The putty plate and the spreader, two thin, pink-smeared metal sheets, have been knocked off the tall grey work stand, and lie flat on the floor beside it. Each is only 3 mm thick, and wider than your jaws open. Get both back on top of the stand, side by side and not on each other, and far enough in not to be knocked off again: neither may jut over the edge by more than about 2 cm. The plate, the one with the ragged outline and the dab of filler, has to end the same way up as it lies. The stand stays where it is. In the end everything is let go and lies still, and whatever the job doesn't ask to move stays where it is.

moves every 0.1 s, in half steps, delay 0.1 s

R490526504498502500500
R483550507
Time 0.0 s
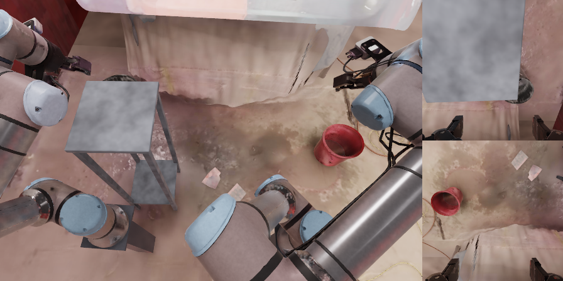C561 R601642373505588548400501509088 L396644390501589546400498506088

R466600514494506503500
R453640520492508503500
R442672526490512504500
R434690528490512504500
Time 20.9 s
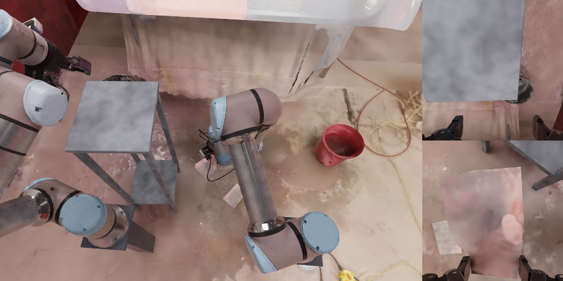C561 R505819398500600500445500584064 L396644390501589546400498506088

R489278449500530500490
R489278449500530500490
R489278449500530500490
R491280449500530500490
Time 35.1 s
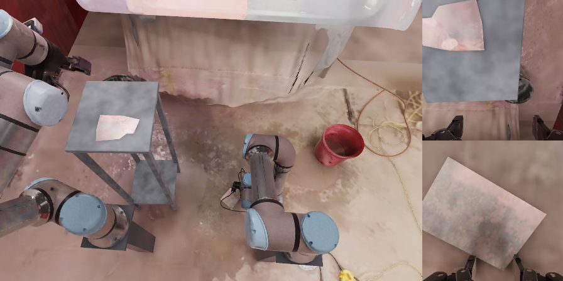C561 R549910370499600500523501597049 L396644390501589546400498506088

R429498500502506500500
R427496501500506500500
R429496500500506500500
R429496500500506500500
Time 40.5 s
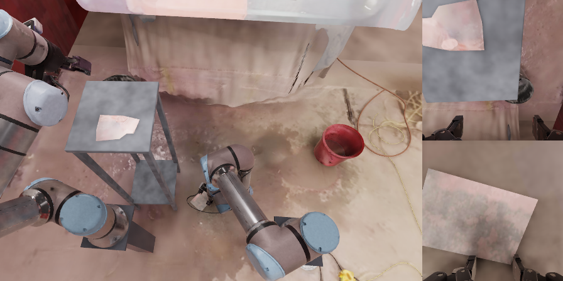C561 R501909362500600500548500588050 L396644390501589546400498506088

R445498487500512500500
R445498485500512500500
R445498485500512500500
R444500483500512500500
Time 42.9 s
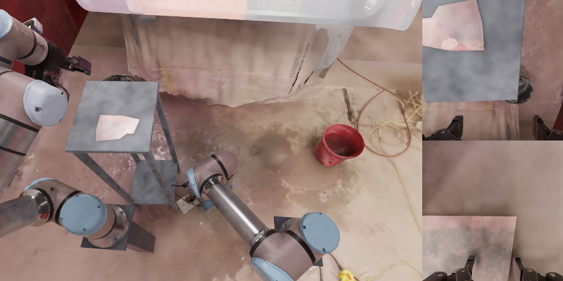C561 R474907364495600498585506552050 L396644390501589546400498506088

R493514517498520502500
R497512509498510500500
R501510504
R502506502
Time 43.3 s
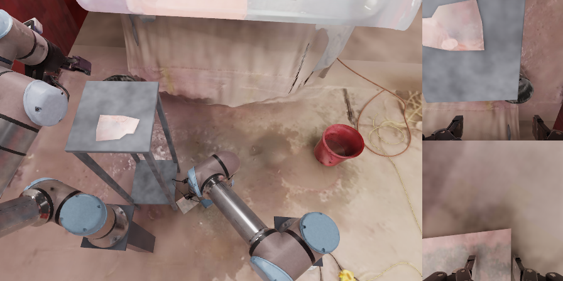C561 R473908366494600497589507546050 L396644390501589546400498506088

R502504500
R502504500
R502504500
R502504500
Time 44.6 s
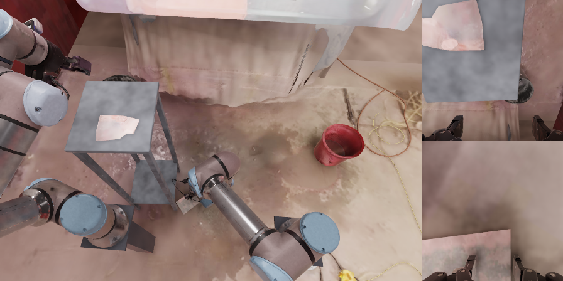C561 R473909366494600497589507546050 L396644390501589546400498506088

R484498493
R486498492
R487498494
R489500496
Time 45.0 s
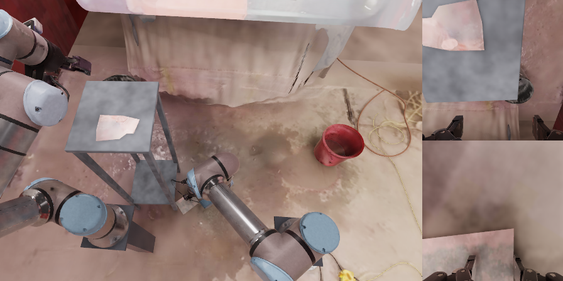C561 R471909365494600497589507546050 L396644390501589546400498506088

R491500495
R493500497
R495500497
R495500497
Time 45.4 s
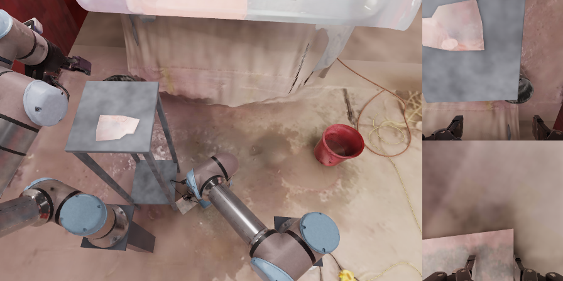C561 R471909365494600497589507546050 L396644390501589546400498506088

R495500497
R495500497
R497500496
R497500496
R497500496
R497500496
R497500496
R497500496
R495498497500502502500
R495496497
R496494499501508504500
R496492499501512504500
R494488501501516504500
R492484503501520506500
R493482505486516500500
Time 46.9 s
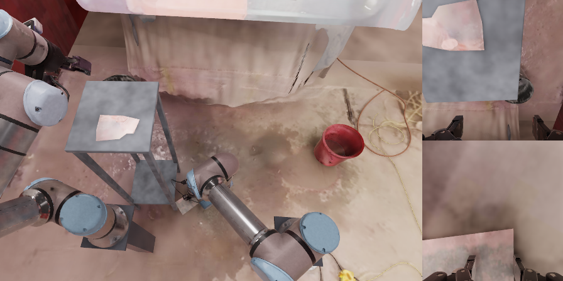C561 R471909364493600497591507541050 L396644390501589546400498506088

R491482506473514495500
R492484503458512491500
R490484504447510489500
R490482502446502491500
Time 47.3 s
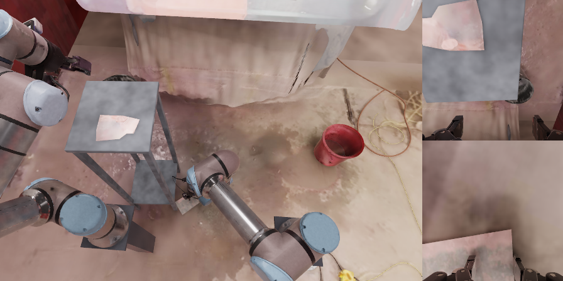C561 R471907365496598483594510534050 L396644390501589546400498506088

R490482500448494493500
R491482497459482497500
R491480495470470503500
R493482493479462508500
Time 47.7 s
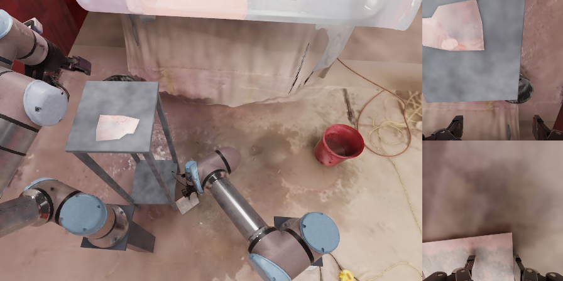C561 R471906364500594466593513536050 L396644390501589546400498506088

R497482492486456511500
R495480495495464529500
R495478497504474546500
R493472497507490566500
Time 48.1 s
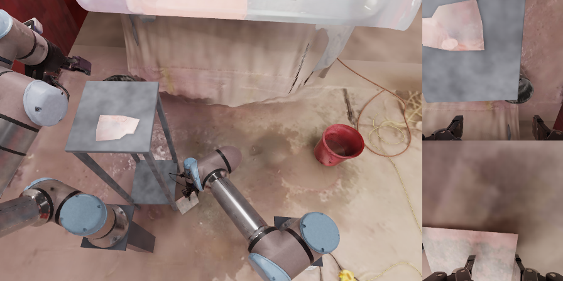C561 R471904364499592461584522549050 L396644390501589546400498506088

R491468497509502578500
R489460498504508582500
R489456498500512581500
R489456496491510575500
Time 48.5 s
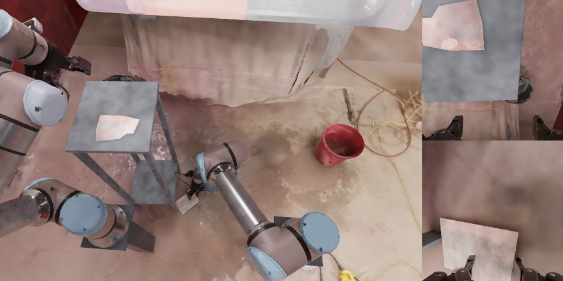C561 R470901364470588464574546549050 L396644390501589546400498506088

R493462493485510566500
R493472495486506547500
R495480497489504532500
R498488498493502517500
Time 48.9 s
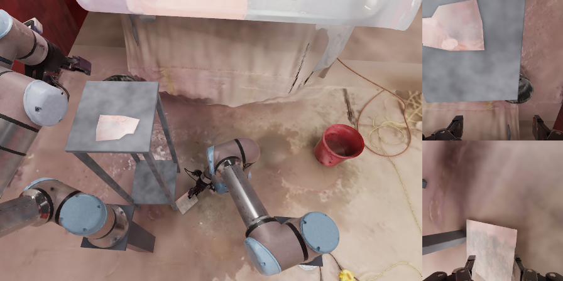C561 R469897363448576461562565544050 L396644390501589546400498506088

R498494500497502509500
hold
hold
hold
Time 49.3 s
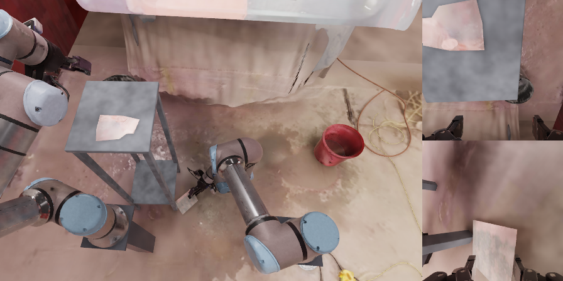C561 R469896363445573460559568543050 L396644390501589546400498506088

hold
hold
R495500495497500505500
R488500490493500509500
R483502487493500509500
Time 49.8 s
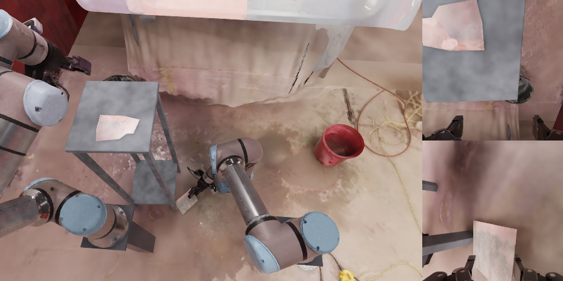C561 R469896362444572460559569542050 L396644390501589546400498506088

R480506487493500507500
R486508490497500505482
R491510493498500502482
R497510496498500500466
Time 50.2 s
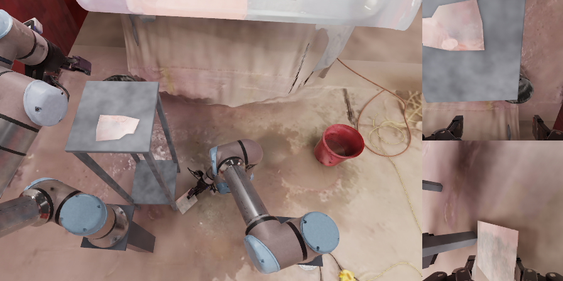C561 R467897361441570459557572541050 L396644390501589546400498506088

R502510502500498500466
R503508504500498500464
R505508503500498500468
R505506503500500500481
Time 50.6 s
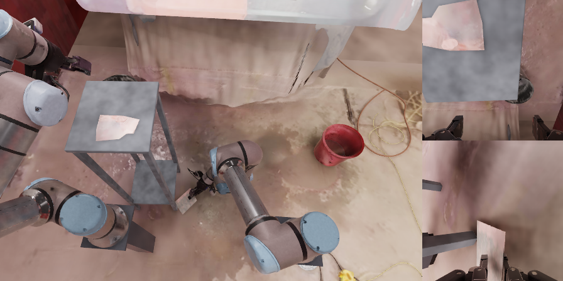C561 R467898361441569458556572541015 L396644390501589546400498506088

R502504502500500500485
R505496503500500500487
R507486503500500500487
R509470507500500500487
R514454510
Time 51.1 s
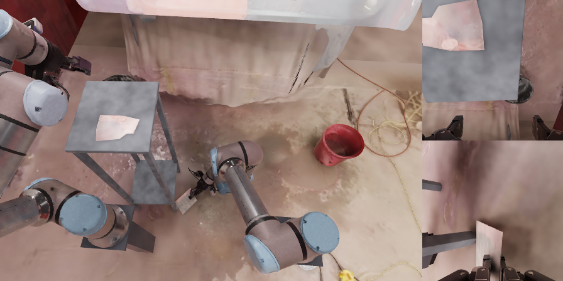C561 R467897361441569458556572540012 L396644390501589546400498506088

R522432519
R529418525500500500490
R540402534500500498492
R550390540
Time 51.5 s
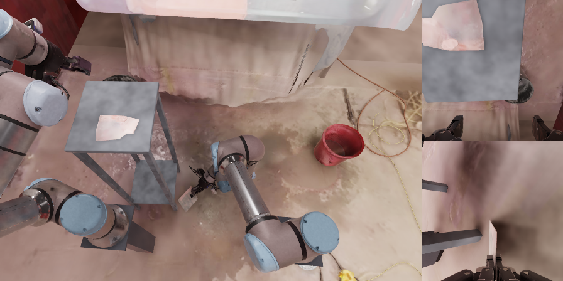C561 R470889363441569458556572540004 L396644390501589546400498506088

R542410533
R531436525
R519462515
R510480508
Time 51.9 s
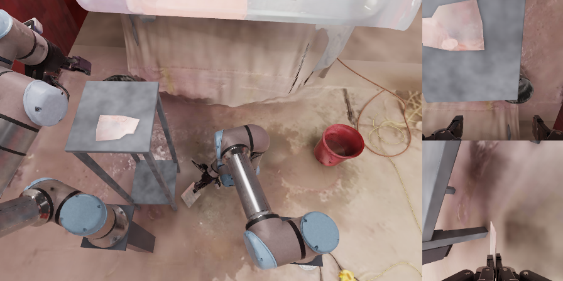C561 R475879367441569458557572540004 L396644390501589546400498506088

R503490506
R501494504
R501496504
hold
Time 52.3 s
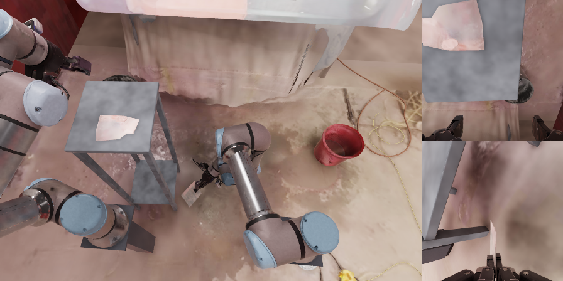C561 R475878367441569458557572540004 L396644390501589546400498506088

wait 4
R507476505500502502497
R512448510500506502497
R523406516501510504497
R530374523499516506497
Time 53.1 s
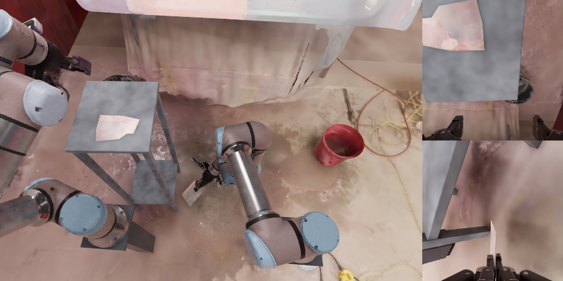C561 R476874368441569459557572539004 L396644390501589546400498506088

R540338530499520506497
R544314533497524509497
R542294533497524509497
R540284532497524509497
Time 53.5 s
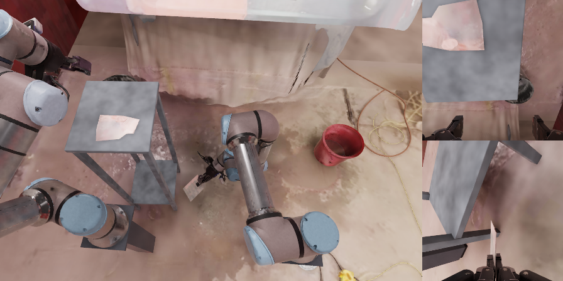C561 R481855372436567463558574534004 L396644390501589546400498506088

R531276529499520506497
R523272526499518506497
R514270524499516506497
R510270521499516506497
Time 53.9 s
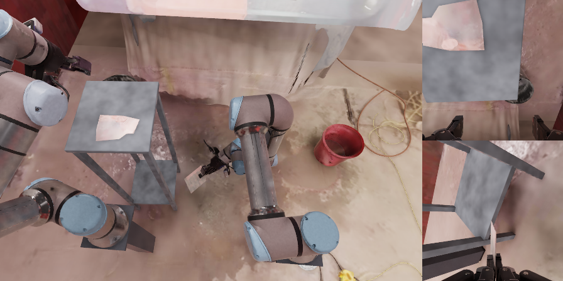C561 R485825376430565469558576528004 L396644390501589546400498506088

R505270517497516505497
R505270517497516505497
R503270518499516504497
R503270518499514504497
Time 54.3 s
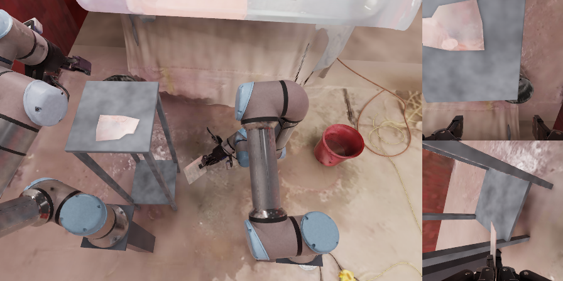C561 R485801379428563473559577524004 L396644390501589546400498506088

R503270516499514504497
R503270516499514504497
R503270516499514506497
R503270516499516506497
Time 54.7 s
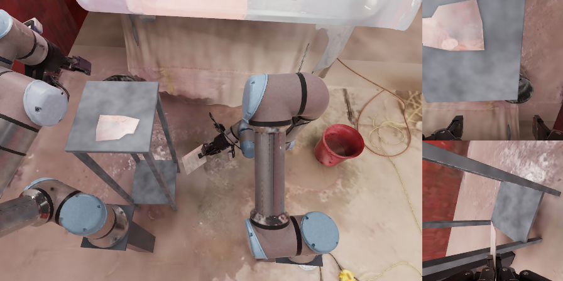C561 R486773381425562477558578521004 L396644390501589546400498506088

R503270516497516507497
R503270516497516505497
R505270515497514505497
R505270517499514504497
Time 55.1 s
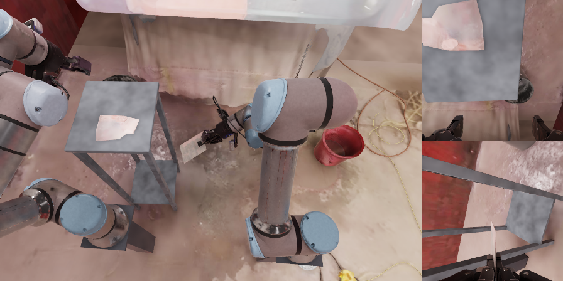C561 R486742384422560482558580516004 L396644390501589546400498506088

R505270517499514504497
R503268520499514504497
R503268520499516506497
R503268518499516506497
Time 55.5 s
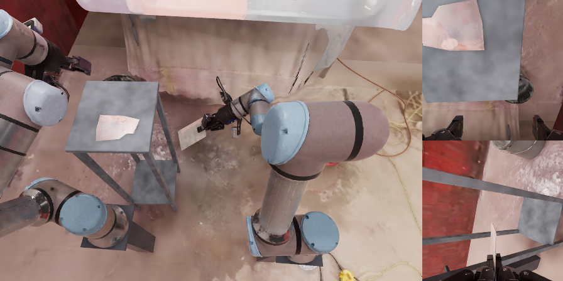C561 R486718386420559485557581513004 L396644390501589546400498506088

R503268518499516506497
R503268518499514504497
R503268518499514504497
R503266518499514504497
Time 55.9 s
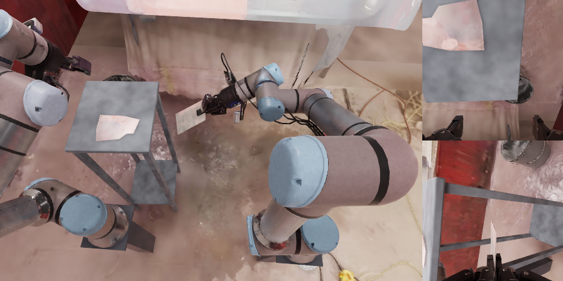C561 R487690388418557490556582509004 L396644390501589546400498506088

R477276520499516504497
R451286521499516506497
R398338522499514506497
R351388520499512504497
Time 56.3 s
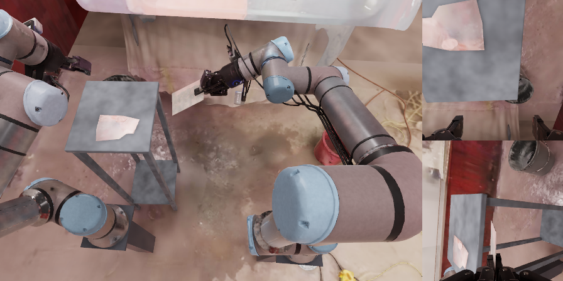C561 R484664391417555495555583504004 L396644390501589546400498506088

R315440520499510504497
R290478518499510504497
R278502517499508504497
R271516516499508504497
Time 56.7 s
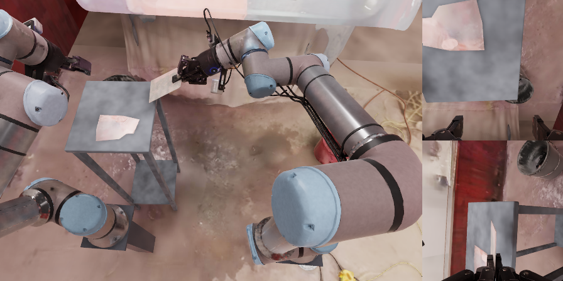C561 R459657394416554499554584501004 L396644390501589546400498506088

R285532513499506504497
R301542510498506502497
R333554507
R359562504
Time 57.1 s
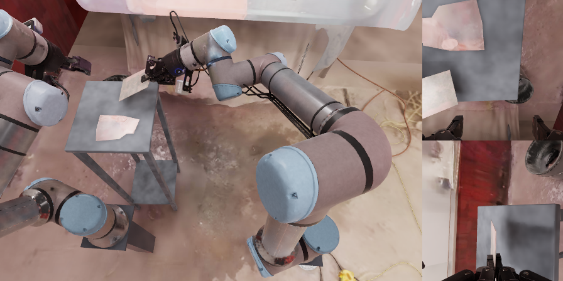C561 R437661396415553501553585500004 L396644390501589546400498506088

R393560502
R417556500
R445540499
R465528500
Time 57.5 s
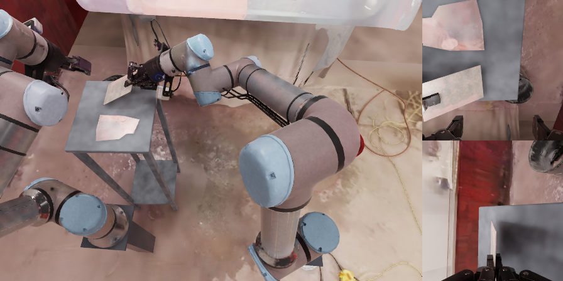C561 R425668396415553501553585499004 L396644390501589546400498506088

R482516499
R490508500
R494504499
R496502499
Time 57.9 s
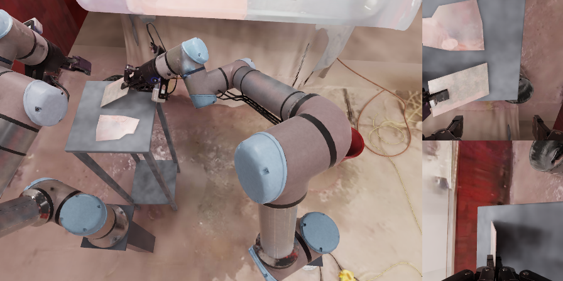C561 R423669396415553501553585499004 L396644390501589546400498506088

hold
hold
R498506502500500500514
R498508502500500500510
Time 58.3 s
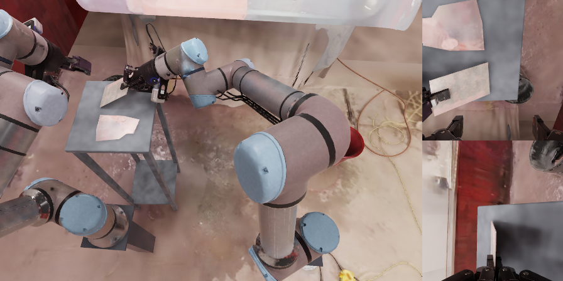C561 R422670396415553501553585499004 L396644390501589546400498506088

R503514504500500500526
R507518503500500500526
R513524502500500500529
R518532501500500500528
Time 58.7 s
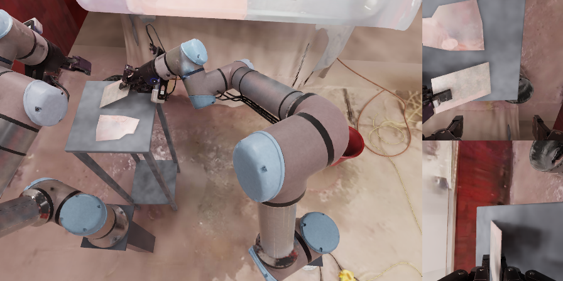C561 R422671396415553501553585499026 L396644390501589546400498506088

R527534501500500500518
R533536500500500500514
R540530499
R547522500
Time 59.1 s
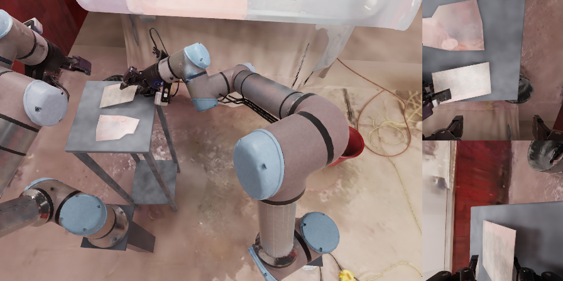C561 R425675396415553501553585499044 L396644390501589546400498506088

R553512499
R559504498
R565498499
R571494498
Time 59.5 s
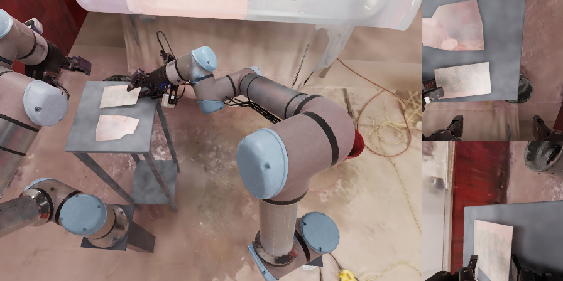C561 R431677396415553501553585500044 L396644390501589546400498506088

R581480498500500500509
R589466499500500500509
R597442497500500500522
R603420496500500500522
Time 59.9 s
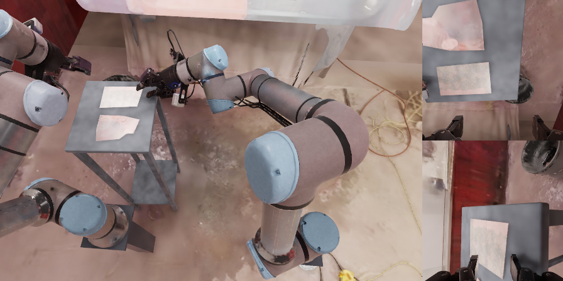C561 R442673396415553501553585500052 L396644390501589546400498506088

R601398497500500500528
R597384497500500500526
R582390496498500500524
R569396498500500502522
